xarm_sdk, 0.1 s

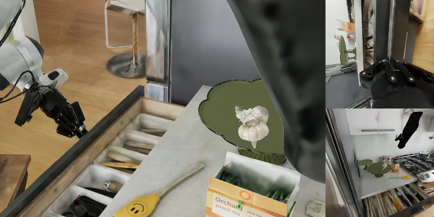R 318 286 -83, 71 -50 -50, -46 21 -86, 14. Camera 544 -652 585, -1 85 -52, 100 1 0
arm.set_servo_cartesian([317.7, 286.1, -83.4, -119.9, -4.8, -122.6])
arm.set_gripper_position(138)

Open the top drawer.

arm.set_servo_cartesian([317.5, 286.3, -83.4, -119.7, -5.0, -122.8])
arm.set_gripper_position(0)
